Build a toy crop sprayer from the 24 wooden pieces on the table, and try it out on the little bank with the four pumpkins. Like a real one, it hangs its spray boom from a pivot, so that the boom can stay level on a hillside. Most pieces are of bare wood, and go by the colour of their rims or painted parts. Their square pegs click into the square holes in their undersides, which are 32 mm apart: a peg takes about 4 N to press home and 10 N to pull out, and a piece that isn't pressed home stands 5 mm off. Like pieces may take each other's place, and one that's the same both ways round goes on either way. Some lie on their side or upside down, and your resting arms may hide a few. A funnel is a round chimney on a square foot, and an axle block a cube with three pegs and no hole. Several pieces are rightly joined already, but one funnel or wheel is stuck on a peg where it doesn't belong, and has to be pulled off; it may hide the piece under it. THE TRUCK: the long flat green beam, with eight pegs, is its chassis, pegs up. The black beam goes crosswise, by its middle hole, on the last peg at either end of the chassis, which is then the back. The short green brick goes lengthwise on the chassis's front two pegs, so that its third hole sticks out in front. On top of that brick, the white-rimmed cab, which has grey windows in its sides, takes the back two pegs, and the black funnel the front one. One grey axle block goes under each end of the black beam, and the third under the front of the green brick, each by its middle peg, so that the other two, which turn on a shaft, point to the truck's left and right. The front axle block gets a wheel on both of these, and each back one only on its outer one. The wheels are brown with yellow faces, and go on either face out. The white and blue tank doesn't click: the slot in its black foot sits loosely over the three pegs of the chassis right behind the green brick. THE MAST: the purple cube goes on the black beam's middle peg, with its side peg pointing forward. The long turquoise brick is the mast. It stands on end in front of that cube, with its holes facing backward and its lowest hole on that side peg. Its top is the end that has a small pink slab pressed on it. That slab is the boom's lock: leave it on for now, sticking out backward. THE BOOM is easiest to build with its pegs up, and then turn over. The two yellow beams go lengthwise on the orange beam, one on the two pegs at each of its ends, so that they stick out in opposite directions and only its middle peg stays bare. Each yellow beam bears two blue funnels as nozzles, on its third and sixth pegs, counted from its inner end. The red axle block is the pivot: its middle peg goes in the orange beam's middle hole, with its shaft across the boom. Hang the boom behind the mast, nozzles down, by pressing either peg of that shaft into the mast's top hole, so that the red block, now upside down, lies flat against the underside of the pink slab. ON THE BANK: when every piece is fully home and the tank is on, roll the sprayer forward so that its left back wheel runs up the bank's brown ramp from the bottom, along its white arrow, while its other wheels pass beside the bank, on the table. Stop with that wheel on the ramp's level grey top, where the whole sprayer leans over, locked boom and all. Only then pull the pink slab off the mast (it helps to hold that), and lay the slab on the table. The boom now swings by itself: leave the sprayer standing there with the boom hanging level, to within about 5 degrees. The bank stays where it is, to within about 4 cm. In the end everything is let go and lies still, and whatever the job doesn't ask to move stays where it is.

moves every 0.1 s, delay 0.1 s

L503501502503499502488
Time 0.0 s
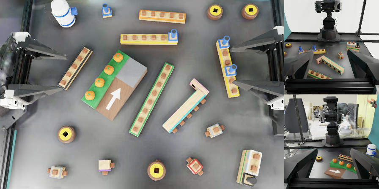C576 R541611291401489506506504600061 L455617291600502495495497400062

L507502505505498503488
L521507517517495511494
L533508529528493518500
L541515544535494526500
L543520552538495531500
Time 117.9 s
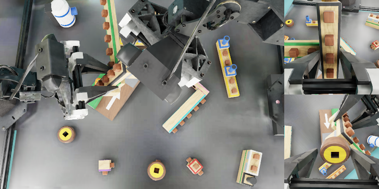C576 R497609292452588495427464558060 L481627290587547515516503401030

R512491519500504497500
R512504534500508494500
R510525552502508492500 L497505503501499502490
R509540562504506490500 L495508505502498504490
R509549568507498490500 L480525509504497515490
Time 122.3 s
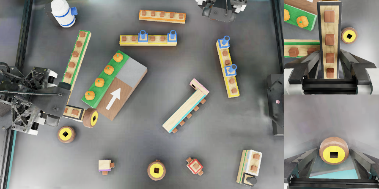C576 R557692371500600501404500528060 L437658281519598496475500403031

hold
hold
hold
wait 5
R500500501499500501460
R500500501499500501460
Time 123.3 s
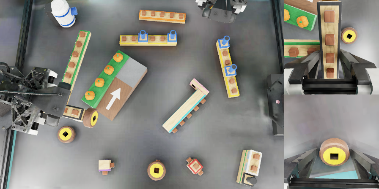C576 R557693371500600500404500528056 L437658281519598496475500403031

R500500501500501500460
R499500500500501500460
R498500500500500500460
R498500500
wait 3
R499497500 L501500502501502500490
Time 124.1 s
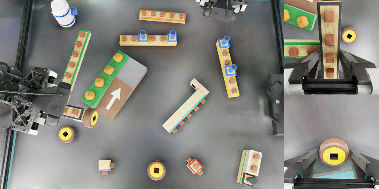C576 R558693371500600500404500528051 L437658281519598496475500403031

R499495500 L501501504503505499490
R494484501501499501490 L506501513511513499490
R490473501502498502490 L511502520519521498490
R472456499505494504490 L517500524524528498490
R456446496507491506490 L521496524527532498490
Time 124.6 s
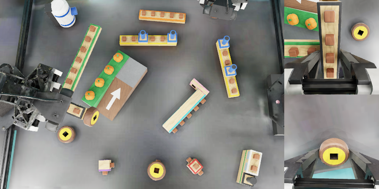C576 R556689371500600500404500527051 L438659286519598507458515411031

R442441489508487507490 L525492524528533499490
R438440484508486507490 L527489522528533499490
R439440477508486508490 L529487520528532500490
R440439473508486509490 L531485518529532501490
R444440467507486508490 L532483515529532502490
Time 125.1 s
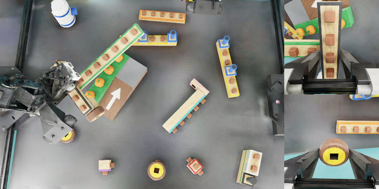C576 R533667365491599508401490507051 L448657297529589535421543456031

R446440462506486508490 L533481512529532502490
R451440456505486508490 L533480509530531503490
R454440452505486509490 L534478506530531503490
R459441448504485509490 L535476502531531503490
R462441444504485509490 L535475500531530503490
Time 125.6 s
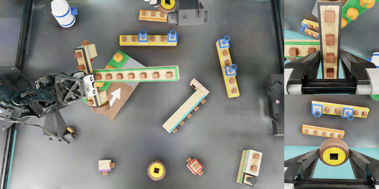C576 R511646348480597511403481485051 L461651302546572553411542520031

R469441440503486508490 L536474495532529504490
R473441437502486508490 L535473492532528504490
R481442434502485508490 L535473487533528504490
R488445432501485508490 L534472485533527503490
R497450430501485506490 L532474481532525503490
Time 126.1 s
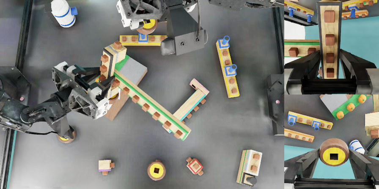C576 R498625321470595508411475463051 L476642300566549557430510571031

R504455429500484505490 L529474480530523502490
R506469442500487504490 L521480484521516500490
R507482456499490503490 L513484490513509499490
R504492476500495502490 L507488494506504498490
R502497489 L504490497503502498490
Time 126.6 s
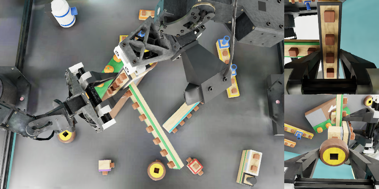C576 R498614296465594502421471446051 L485637293578535552452481586031

R502498496 L503490498502501497490
R502497498 L503491499
R502496497 L503492499
R502496498 L502492499
R502495498 L501493499
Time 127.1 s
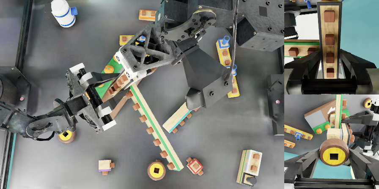C576 R498614295465594502421472445051 L485636293579533551453480586031

R502495498 L501494499
R501495498 L500496500
R501498499 L501496501
L500498501
L499498501
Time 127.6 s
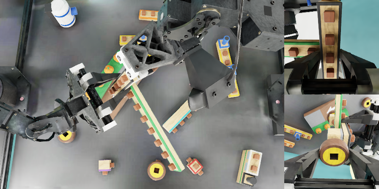C576 R498613295464593502421471445051 L486635292580532551453480586031

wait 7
R499501498499500500490
R498503495498500501490
R497505496
R497504498
R499502500
